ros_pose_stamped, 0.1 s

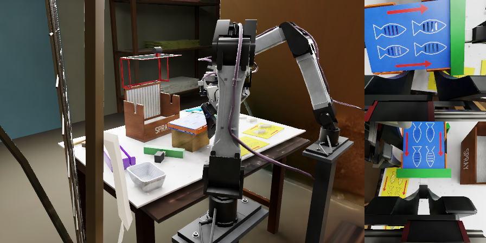R 361 -105 98, -10 78 -62, 99 12 0, 22. L 280 -3 67, 66 4 -75, 4 -100 -2, 55. Camera -345 777 427, 68 -67 -31, -71 -71 -1
right_pose: {position: {x: 0.3605, y: -0.1054, z: 0.0980}, orientation: {x: -0.597, y: -0.673, z: -0.287, w: 0.328}}
right_gripper: {position: 0.0219}
left_pose: {position: {x: 0.2799, y: -0.0028, z: 0.0665}, orientation: {x: -0.936, y: -0.016, z: -0.352, w: 0.018}}
left_gripper: {position: 0.0549}

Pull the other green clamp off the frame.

right_pose: {position: {x: 0.3603, y: -0.1055, z: 0.0981}, orientation: {x: -0.597, y: -0.674, z: -0.287, w: 0.328}}
right_gripper: {position: 0.0078}
left_pose: {position: {x: 0.2842, y: -0.0110, z: 0.0743}, orientation: {x: -0.935, y: -0.012, z: -0.354, w: 0.003}}
left_gripper: {position: 0.0552}
